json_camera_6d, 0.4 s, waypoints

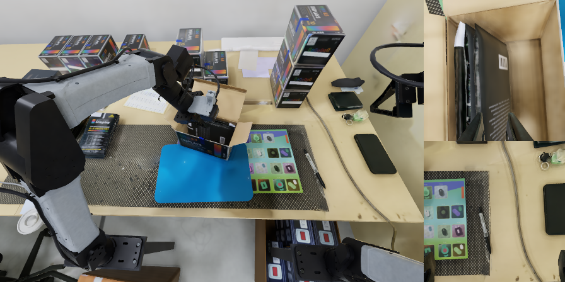R 369 -66 327, 5 6 100, 100 1 -5, 98. L -23 -63 557, 56 46 69, -36 88 -29, 20. Camera 563, -3 -51 -86
{"right": {"position": [0.369, -0.066, 0.327], "rotation": [0.011, -0.998, 0.062, 0.999, 0.008, -0.048], "gripper": 0.098}, "left": {"position": [-0.023, -0.063, 0.557], "rotation": [0.746, 0.087, -0.660, -0.364, 0.884, -0.294], "gripper": 0.020}}

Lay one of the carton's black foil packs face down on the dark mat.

{"right": {"position": [0.369, -0.066, 0.327], "rotation": [0.011, -0.998, 0.063, 0.999, 0.008, -0.048], "gripper": 0.098}, "left": {"position": [-0.009, -0.069, 0.564], "rotation": [0.756, 0.096, -0.648, -0.343, 0.901, -0.266], "gripper": 0.019}}
